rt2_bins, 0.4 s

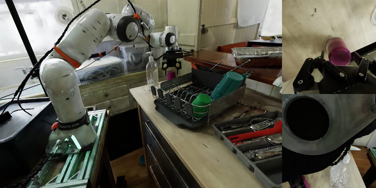R 588 485 58, 0 -1 -100, -97 26 0, 81. Camera 290 -548 426, 4 90 -44, 99 -9 -10

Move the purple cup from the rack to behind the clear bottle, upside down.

0 128 128 159 127 128 128 8
